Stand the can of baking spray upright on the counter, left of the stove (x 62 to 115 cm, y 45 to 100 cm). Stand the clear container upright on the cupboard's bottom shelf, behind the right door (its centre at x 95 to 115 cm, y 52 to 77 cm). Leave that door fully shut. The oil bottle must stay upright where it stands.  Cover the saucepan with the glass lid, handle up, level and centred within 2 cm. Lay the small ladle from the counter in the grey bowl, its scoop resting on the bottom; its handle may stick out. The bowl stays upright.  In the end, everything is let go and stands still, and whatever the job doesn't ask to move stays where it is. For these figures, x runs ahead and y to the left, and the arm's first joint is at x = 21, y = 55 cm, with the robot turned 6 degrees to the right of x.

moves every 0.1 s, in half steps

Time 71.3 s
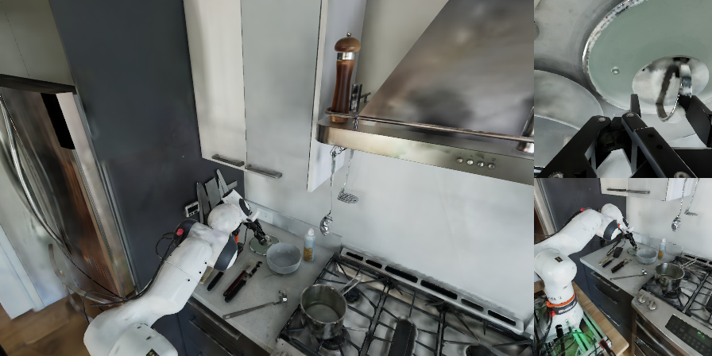C526 R494734534552586506488501599048e447643416

R520524525501496492500
R520522525501496492500
R518516523501494492500
R516510523501494492500
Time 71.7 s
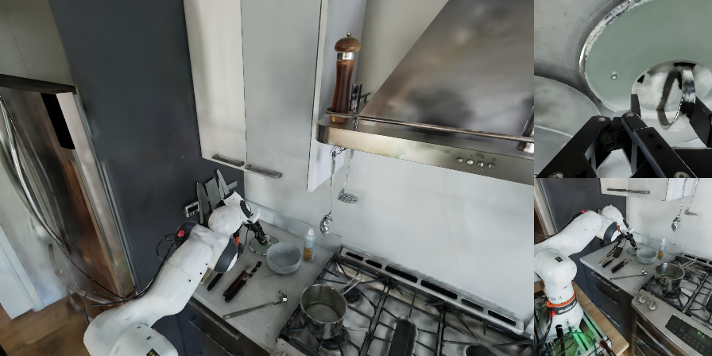C526 R495737534551586506489500599048e446646416

R514506523501494490500
R514506523501494490500
R514506521501494490500
R514506521501494492500
R514504521501496492500
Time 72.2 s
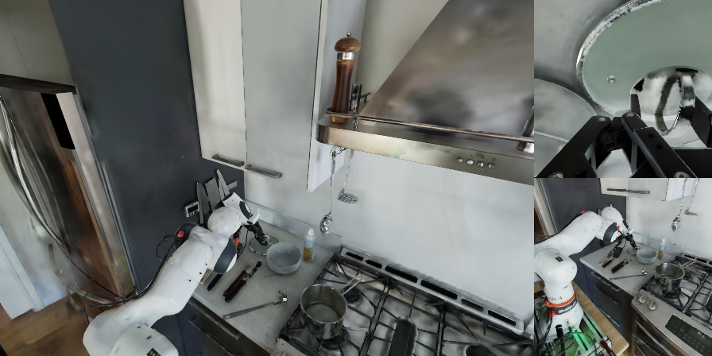C526 R495739535553585506487501599048e446647417

R513496519502498494500
R515488515
R513484509
R508486503
